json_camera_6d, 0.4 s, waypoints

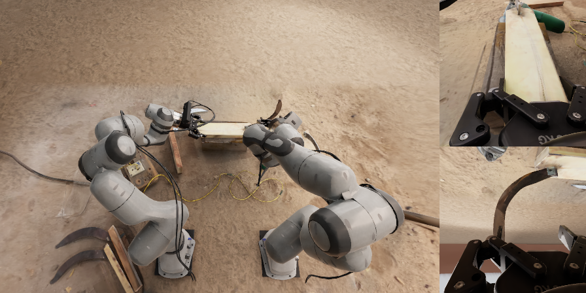R 244 -137 1100, -5 -40 91, -100 8 -2, 88. L -78 -97 1315, 85 26 46, -1 88 -48, 85. Camera 1220, -2 -49 -87
{"right": {"position": [0.244, -0.137, 1.100], "rotation": [0.065, 0.912, 0.405, -0.997, 0.081, -0.021], "gripper": 0.088}, "left": {"position": [-0.078, -0.097, 1.315], "rotation": [0.530, -0.406, -0.745, -0.007, 0.876, -0.483], "gripper": 0.085}}

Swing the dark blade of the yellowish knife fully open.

{"right": {"position": [0.244, -0.136, 1.101], "rotation": [0.065, 0.913, 0.404, -0.997, 0.080, -0.020], "gripper": 0.087}, "left": {"position": [-0.079, -0.094, 1.316], "rotation": [0.527, -0.418, -0.740, 0.000, 0.871, -0.492], "gripper": 0.088}}
